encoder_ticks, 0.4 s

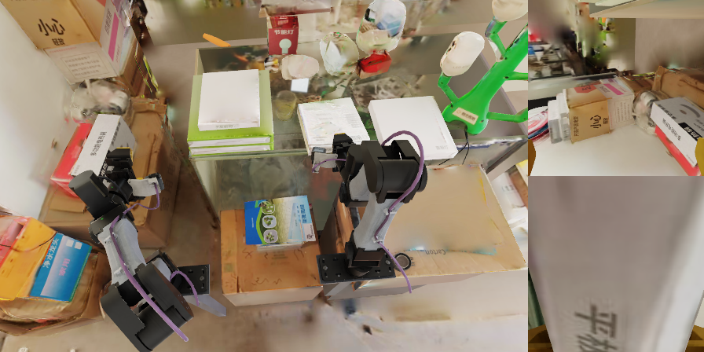R joints -4 105 17 71 -7 -92, 386 -269 61, 95 5 -29, 29 1 96, 35. L joints 34 51 24 -1 37 106, 287 335 165, 92 -10 -39, -39 1 -92, 92. Camera -168 -7 896, 47 -2 -88, -8 -100 -2
2000,3245,2243,2855,1973,999,35,2435,2629,2317,2032,2467,3260,92

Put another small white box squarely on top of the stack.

1994,3165,2227,2842,1970,1008,0,2436,2617,2318,2033,2488,3266,93
